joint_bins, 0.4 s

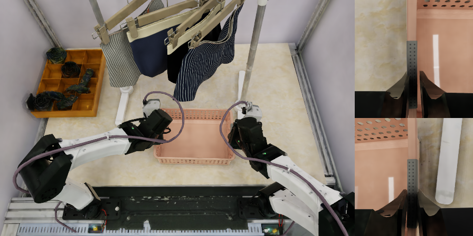R joints 27 53 20 -6 13 28, 253 -202 74, 78 14 -61, -2 -97 -26, 13. L joints -50 86 48 -19 -27 -42, 261 78 70, 65 -9 -75, -3 -100 9, 12. Camera -159 -28 955, 48 3 -87, 0 -100 -4

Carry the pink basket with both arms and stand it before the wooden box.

134 103 146 85 130 136 0 119 114 150 83 120 122 0
